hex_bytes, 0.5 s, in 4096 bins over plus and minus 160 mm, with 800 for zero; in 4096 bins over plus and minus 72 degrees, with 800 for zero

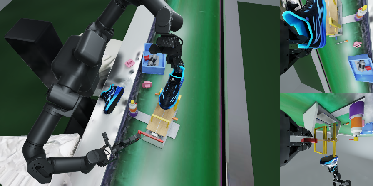R -15 1026 310, 87 0 50, 0 -100 0, 20. L 225 754 611, 43 90 8, 42 -27 87, 18. Camera 1197, -1 86 52, 100 1 0

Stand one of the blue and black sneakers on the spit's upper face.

800800800800800800FFF8057DE7FC801800806FFF
